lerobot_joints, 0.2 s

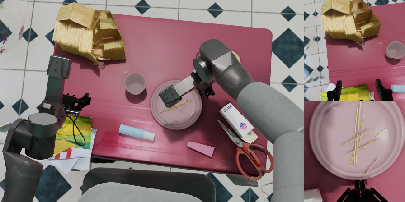R joints 58 10 -111 -35 -2 -3 49, 454 -136 11, 0 0 -100, 84 55 0, 1. L joints 20 17 9 -119 -25 61 16, 370 221 170, 57 -7 -82, -13 -99 0, 70. Camera 93 -13 1279, 24 2 -97, 7 -100 0
{"right_j1.pos": 57.8, "right_j2.pos": 10.1, "right_j3.pos": -110.8, "right_j4.pos": -35.5, "right_j5.pos": -1.6, "right_j6.pos": -3.1, "right_j7.pos": 49.3, "right_grip.pos": 2, "left_j1.pos": 19.5, "left_j2.pos": 17.4, "left_j3.pos": 9.5, "left_j4.pos": -119.5, "left_j5.pos": -25.0, "left_j6.pos": 61.4, "left_j7.pos": 15.7, "left_grip.pos": 99}

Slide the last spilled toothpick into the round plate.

{"right_j1.pos": 58.1, "right_j2.pos": 10.5, "right_j3.pos": -110.7, "right_j4.pos": -36.4, "right_j5.pos": -1.6, "right_j6.pos": -2.8, "right_j7.pos": 49.5, "right_grip.pos": 0, "left_j1.pos": 19.5, "left_j2.pos": 17.4, "left_j3.pos": 9.5, "left_j4.pos": -119.5, "left_j5.pos": -25.0, "left_j6.pos": 61.4, "left_j7.pos": 15.7, "left_grip.pos": 100}
